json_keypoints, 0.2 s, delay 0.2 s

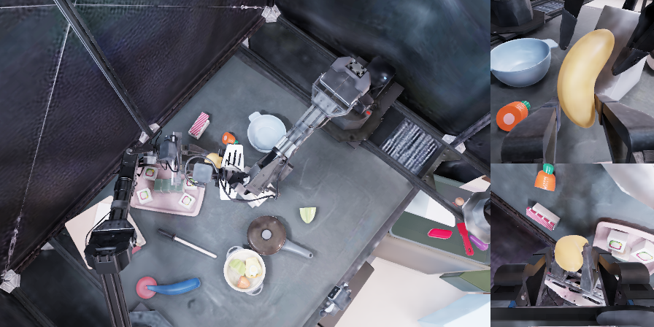R 169 -53 131, 65 -7 -75, -45 76 -46, 46. L 207 -45 98, -73 -65 -19, -66 75 0, 29. Camera -121 151 1301, 19 -21 -96, -75 -66 -1
{"right": {"points": [91.1, -44.4, 221.5, 184.3, -77.7, 146.1, 154.6, -27.4, 115.8]}, "left": {"points": [294.9, 33.6, 120.7, 190.5, -26.1, 97.6, 223.2, -63.1, 97.8]}}

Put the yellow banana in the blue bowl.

{"right": {"points": [93.7, -46.5, 222.0, 179.0, -67.5, 138.8, 165.1, -43.6, 124.4]}, "left": {"points": [294.1, 34.3, 120.8, 196.0, -32.6, 97.6, 216.4, -55.5, 97.7]}}
